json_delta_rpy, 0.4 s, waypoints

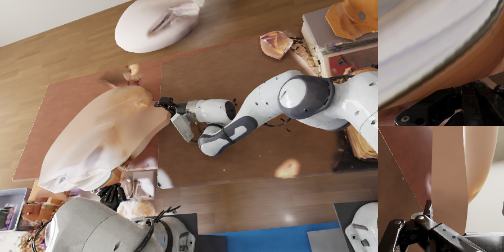R 512 353 95, 32 92 -22, 25 15 96, 88. L 230 534 90, 97 -24 -5, -24 -97 0, 0. Camera -3 -2 856, 46 25 -85, -3 -95 -30

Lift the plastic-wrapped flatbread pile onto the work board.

{"right": {"position": {"x": 0.1, "y": -1.1, "z": -2.4}, "rotation": {"roll": -0.4, "pitch": -0.1, "yaw": -0.4}, "grip": 0.40}, "left": {"position": {"x": 2.2, "y": -1.9, "z": 18.6}, "rotation": {"roll": -0.3, "pitch": -3.0, "yaw": -0.5}}}
